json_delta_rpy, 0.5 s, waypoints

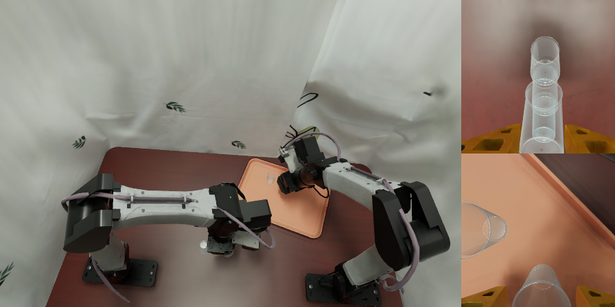R 311 -172 54, 34 20 -92, 50 -87 0, 43. L 83 34 104, 2 6 -100, -100 0 -2, 25. Camera -138 4 871, 55 3 -83, 8 -100 2

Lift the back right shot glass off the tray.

{"right": {"position": {"x": 2.0, "y": 0.2, "z": 4.0}, "rotation": {"roll": -0.3, "pitch": -0.2, "yaw": -0.1}, "grip": 0.30}, "left": {"position": {"x": 0.2, "y": -2.0, "z": 2.0}, "grip": 0.55}}
